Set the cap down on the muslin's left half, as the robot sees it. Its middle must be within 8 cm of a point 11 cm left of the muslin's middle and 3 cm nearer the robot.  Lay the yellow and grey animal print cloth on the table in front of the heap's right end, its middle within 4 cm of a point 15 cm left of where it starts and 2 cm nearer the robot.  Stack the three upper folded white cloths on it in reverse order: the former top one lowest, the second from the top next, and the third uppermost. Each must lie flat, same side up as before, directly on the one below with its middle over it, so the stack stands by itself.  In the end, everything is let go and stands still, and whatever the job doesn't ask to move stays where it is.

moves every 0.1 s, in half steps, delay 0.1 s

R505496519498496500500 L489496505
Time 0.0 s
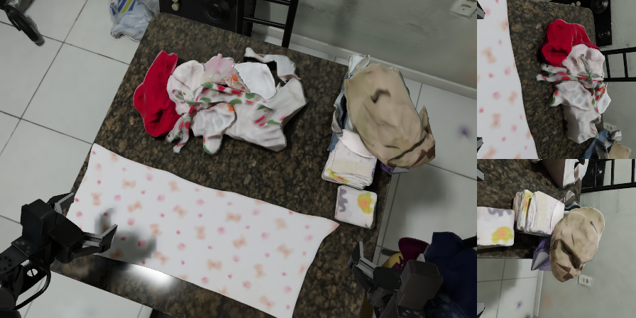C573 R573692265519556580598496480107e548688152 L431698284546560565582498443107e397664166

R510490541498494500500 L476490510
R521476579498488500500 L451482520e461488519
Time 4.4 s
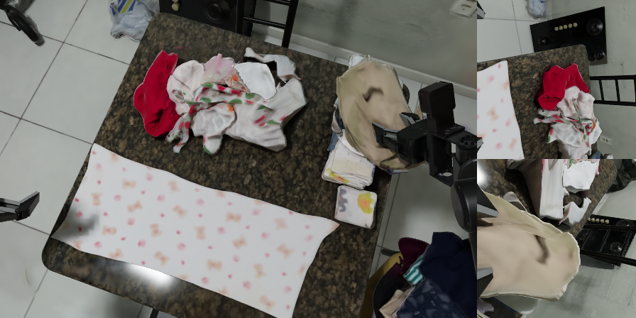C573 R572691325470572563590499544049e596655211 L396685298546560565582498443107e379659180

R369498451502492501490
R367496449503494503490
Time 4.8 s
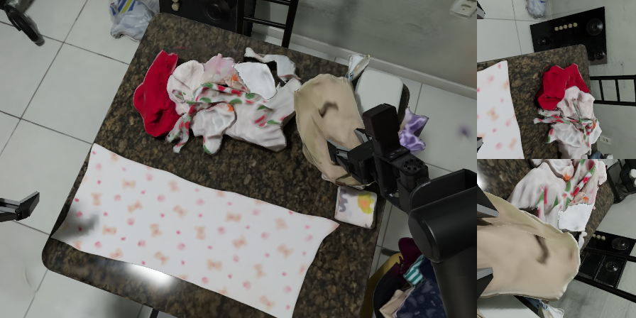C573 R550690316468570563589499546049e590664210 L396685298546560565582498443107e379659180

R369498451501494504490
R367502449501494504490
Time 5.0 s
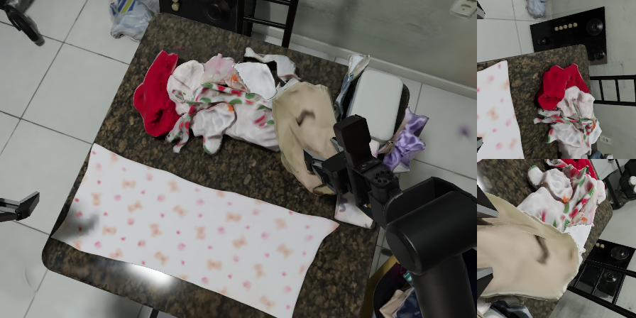C573 R535690310466570563588499548049e581672210 L396685298546560565582498443107e379659180

R369508449501494504490e424548501
R369516449500494502490e428540498
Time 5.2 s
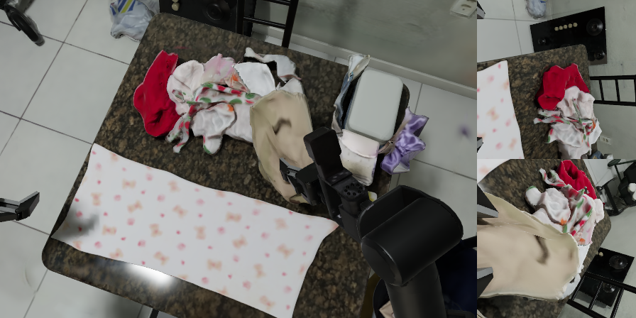C573 R525690307465570563587500549049e575676211 L396685298546560565582498443107e379659180

R373522450498494500490
R366528447497492503490
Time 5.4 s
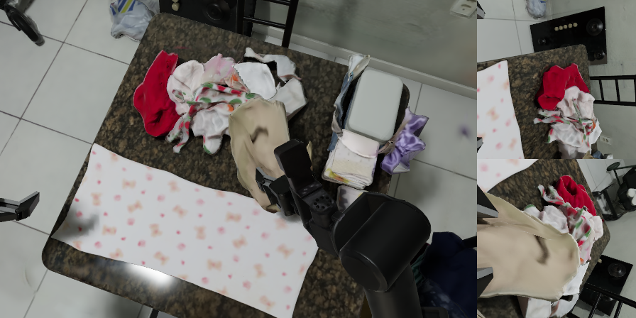C573 R510692301465570562587499550049e566680211 L396685298546560565582498443107e379659180

R371532448497494503490
R370538446496494501490
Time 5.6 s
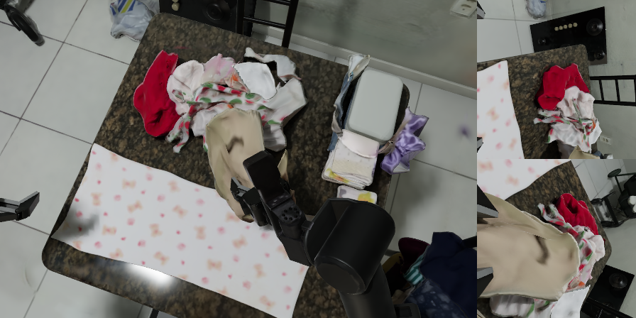C573 R501695298464570562586500551049e560683210 L396685298546560565582498443107e379659180

R370542446496494501490e439520486
R372548446494494501490e454514486
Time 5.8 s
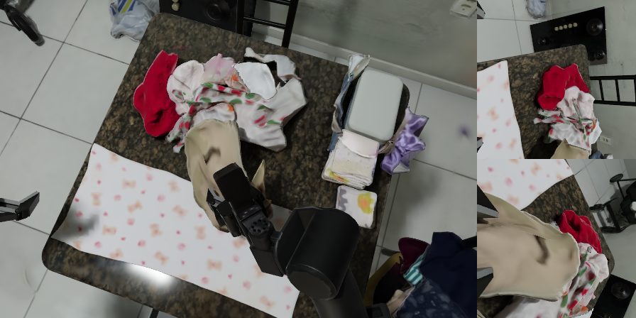C573 R489698293463570561586500552049e553685208 L396685298546560565582498443107e379659180

R379556446494494499490
R377554447494494499490
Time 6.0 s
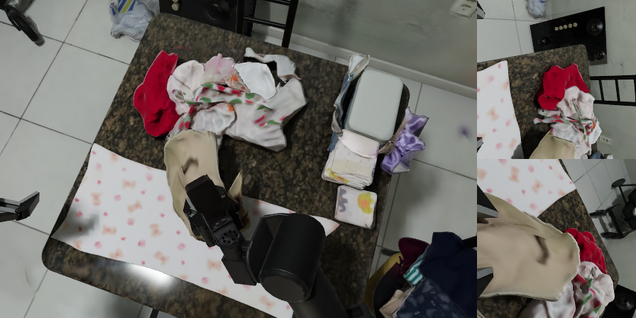C573 R477703289462571559585501552049e548687207 L396685298546560565582498443107e379659180

R378554444494494499490
R383552447494494499490e486488528
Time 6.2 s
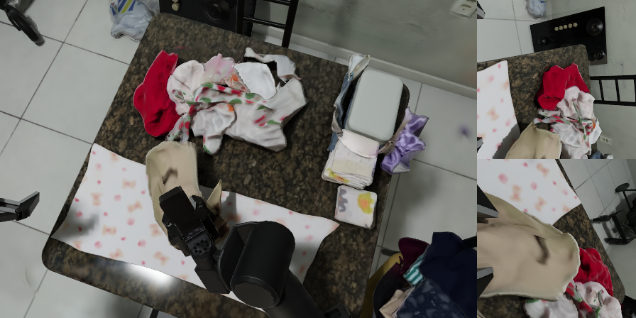C573 R465708284462572558585502553049e543687206 L396685298546560565582498443107e379659180

R392552451494494499490e506472560
R432554471497494497490
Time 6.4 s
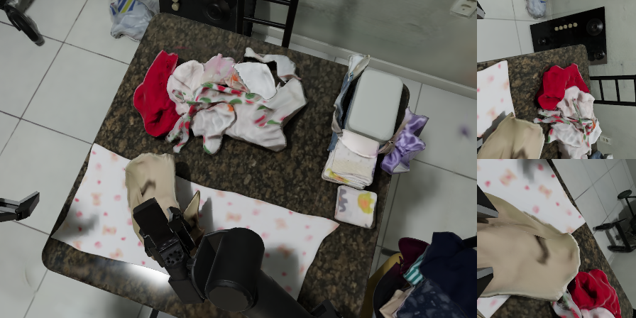C573 R453713279460573555584505554049e542686209 L396685298546560565582498443107e379659180

R467558483501496494490
R486546491
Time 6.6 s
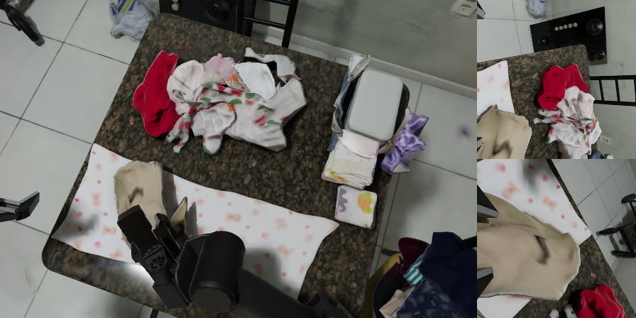C573 R448718277460574554583504555049e542685213 L396685298546560565582498443107e379659180

R490536492
R497520497500498500540e511494510
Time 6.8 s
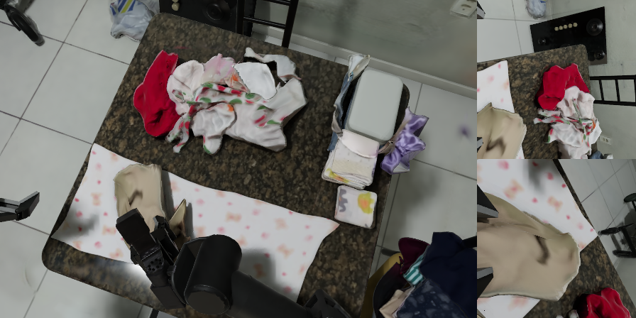C573 R447722276460574555583504555049e542685213 L396685298546560565582498443107e379659180

R499510496500498498540e512492516
R502502500501500498540
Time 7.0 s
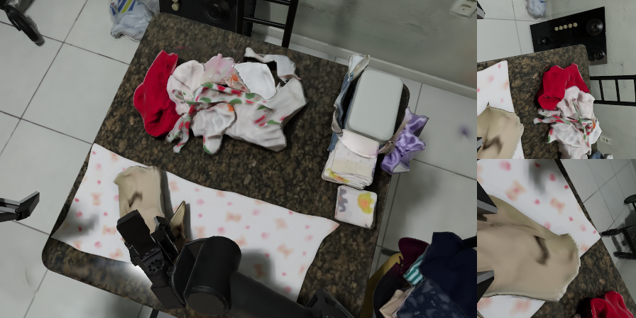C573 R446724276460574554583504556076e543684214 L396685298546560565582498443107e379659180

R500504498500500500531
R499504496500498500518
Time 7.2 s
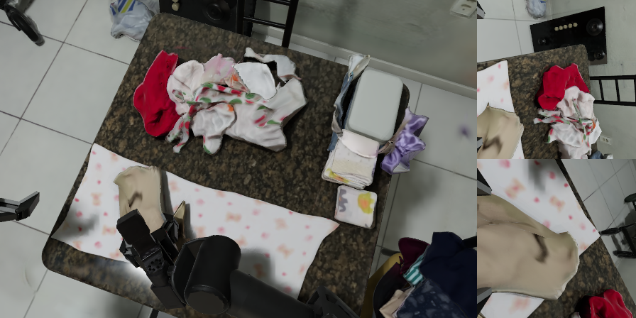C573 R446724276460574554583504556093e543684214 L396685298546560565582498443107e379659180

R499504496500498498509
hold
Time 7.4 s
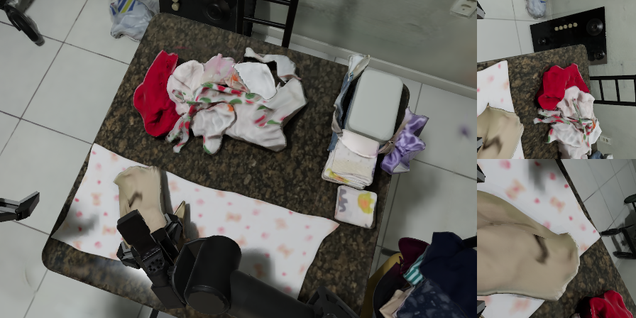C573 R446724276460574554583504556106e543684214 L396685298546560565582498443107e379659180

hold
hold
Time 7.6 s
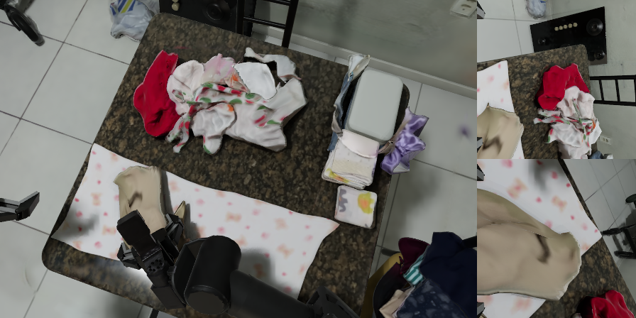C573 R446724276461574554583503556107e543684214 L396685298546560565582498443107e379659180

hold
R501476498
R505454497
R530426503498506500500
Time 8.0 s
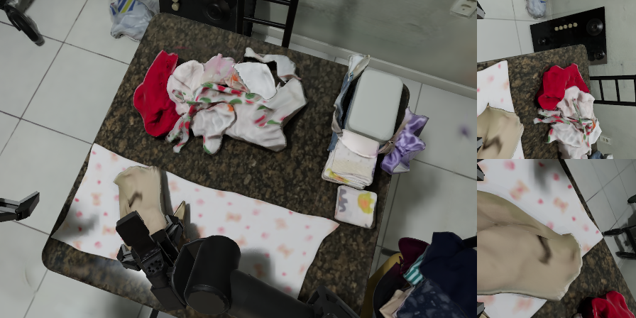C573 R447722275461575553583503556107e543684215 L396685298546560565582498443107e379659180

R557412505496510499500
R593442513491518498500e544494502
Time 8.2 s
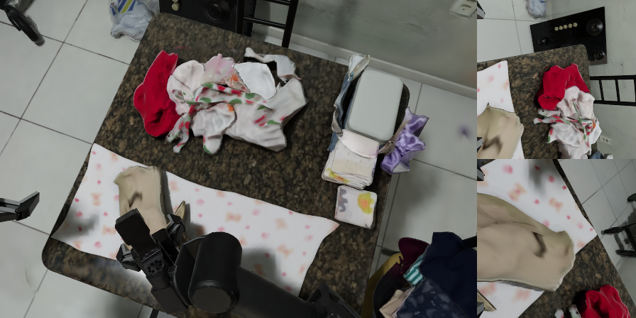C573 R450714274462576553584503555107e544683215 L396685298546560565582498443107e379659180

R623480518486524495500e565494497
R641500524486526491500
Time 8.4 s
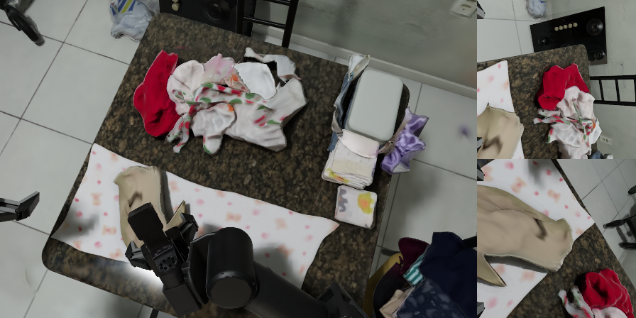C573 R460710275466579552587505549107e548683215 L396685298546560565582498443107e379659180

R635494522486524491500
R636496519484526492500
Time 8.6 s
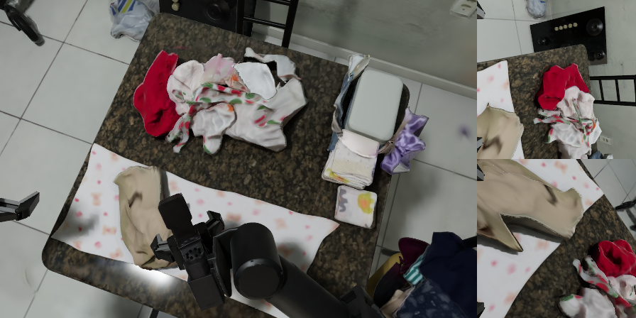C573 R477710277475584549592505539107e556682213 L396685298546560565582498443107e379659180

R636498519486526493500e588468500
R636502521488526493500e598460499
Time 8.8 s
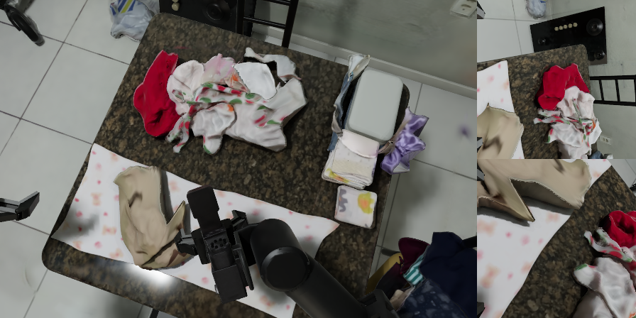C573 R487710278479586546594505533107e562681213 L396685298546560565582498443107e379659180

R638506521488524491500
R636510517488524493500
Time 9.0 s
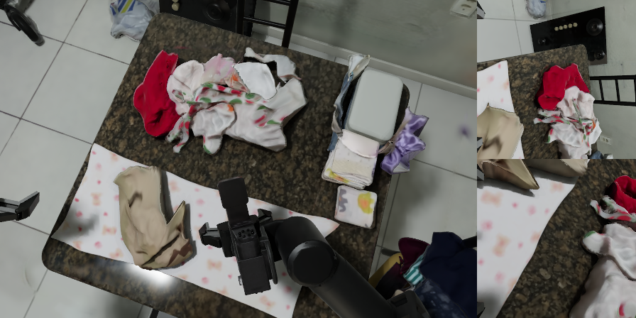C573 R500710280485589543597504524107e571677212 L396685298546560565582498443107e379659180

R638514521490524492500
R638522517490524494500e581452477
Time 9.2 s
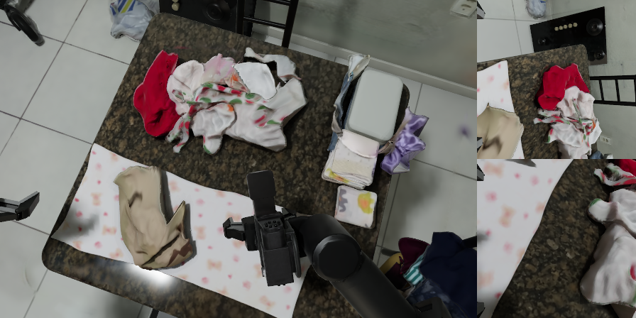C573 R513711281491591540599503516107e578674210 L396685298546560565582498443107e379659180

R635526516493524496500e578448475
R639532515494522493500
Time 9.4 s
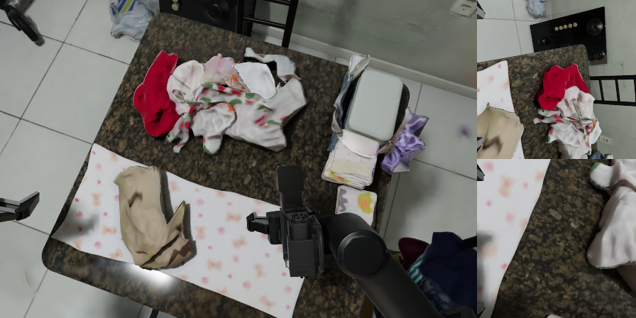C573 R526714283495592538600503508107e585670207 L396685298546560565582498443107e379659180

R633536514495520495500
R633540514497520497500
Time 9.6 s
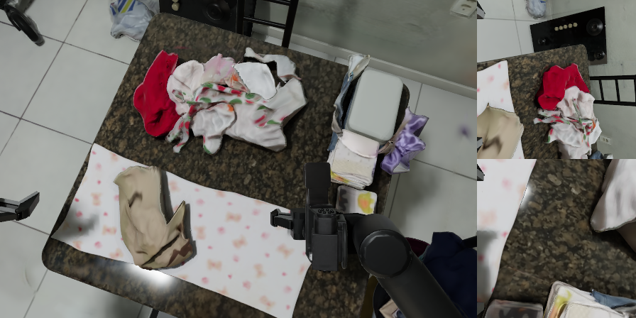C573 R539717284499593536600501501107e591666204 L396685298546560565582498443107e379659180

R630546511498520499500
R617546507498520499500
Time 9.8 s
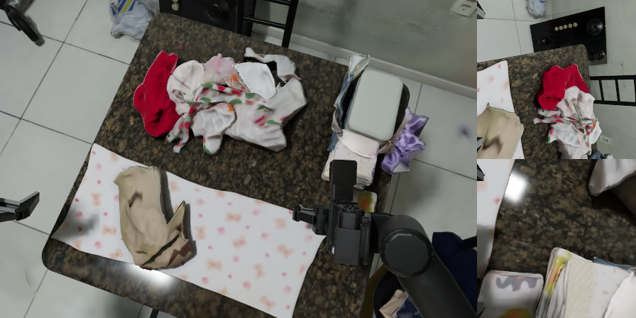C573 R551721286501593536600501495107e594664201 L396685298546560565582498443107e379659180

R606542506498518499500
R577530504498512500500
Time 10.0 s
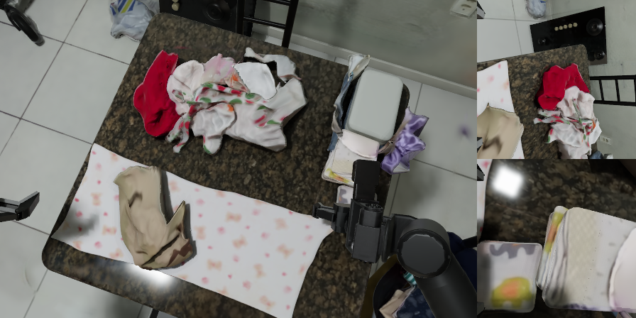C573 R562726287504594535599501488107e597662199 L396685298546560565582498443107e379659180

R558520503498508499500
R529508501
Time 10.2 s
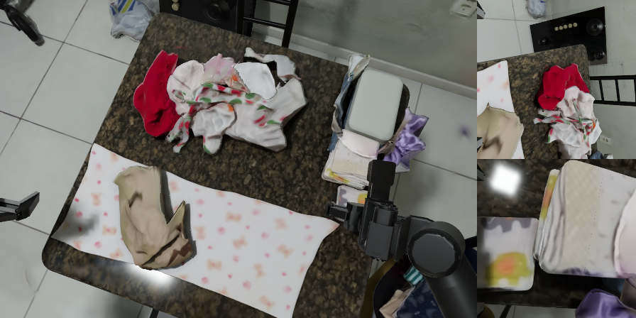C573 R569729287505594534599501485107e598661197 L396685298546560565582498443107e379659180

R513500501
R504498501
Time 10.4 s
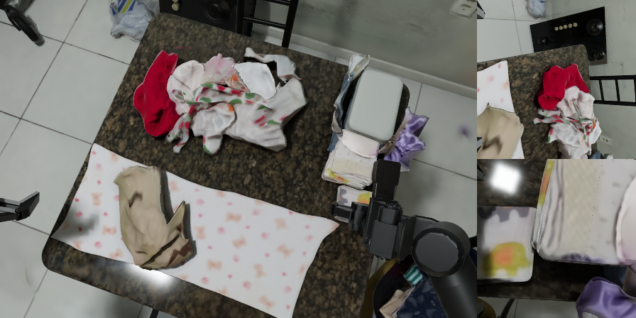C573 R571730287505594533599500484107e598661197 L396685298546560565582498443107e379659180

R504498501
R504498499
R504498499
hold
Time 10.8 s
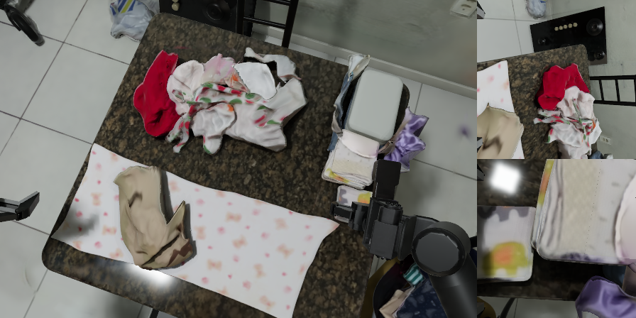C573 R571729287505594533599500484107e598661197 L396685298546560565582498443107e379659180

hold
hold
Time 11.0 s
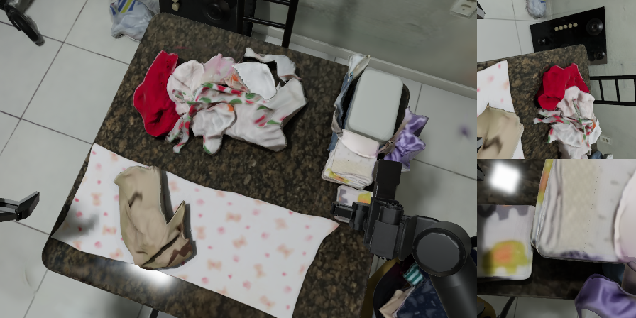C573 R572729287506594534599500484107e598661197 L396685298546560565582498443107e379659180

R501520506
R503538512
R500548510
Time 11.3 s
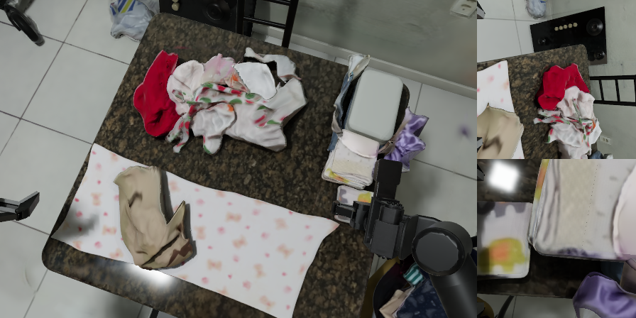C573 R573733289506594534599500484107e597662198 L396685298546560565582498443107e379659180

R498546511
R497528505500502500466
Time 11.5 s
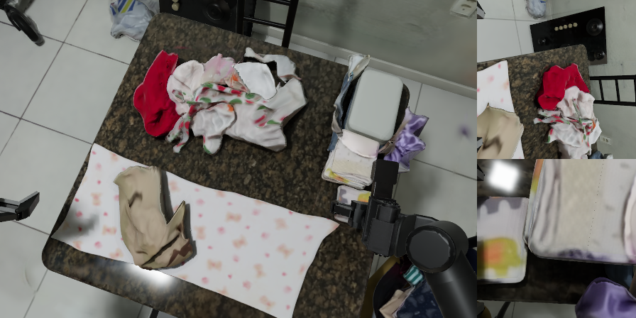C573 R573737290506594534599500484107e596663199 L396685298546560565582498443107e379659180

R496510501500500500466
R496502501500500502473
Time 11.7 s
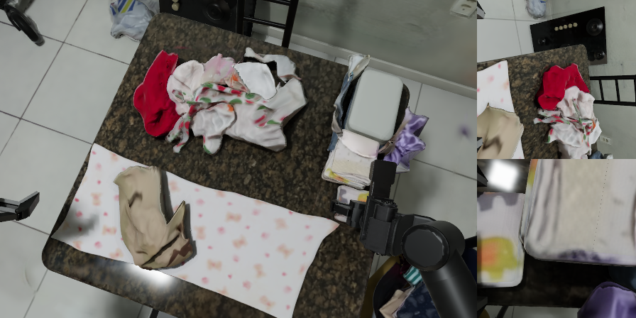C573 R573738290506594534599500483091e596663199 L396685298546560565582498443107e379659180

R498502499500500500490
R494494485500500500493
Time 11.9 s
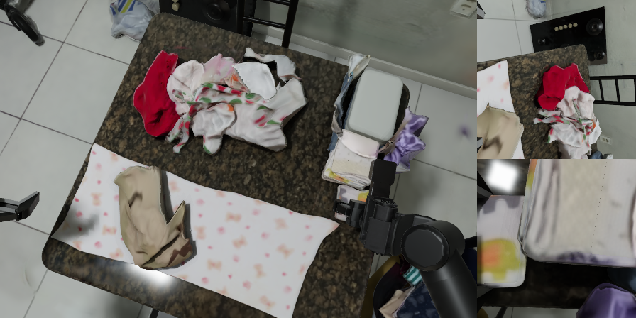C573 R573738290506594534599500483080e596663199 L396685298546560565582498443107e379659180

R490484474498500500493
R492474475500500500493
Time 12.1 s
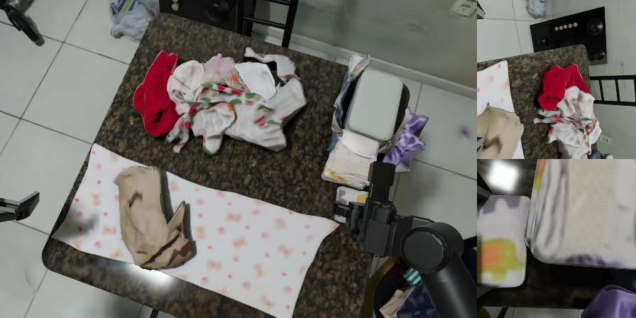C573 R572737288506594534599500483080e596663198 L396685298546560565582498443107e379659180

R493470481
R497482488
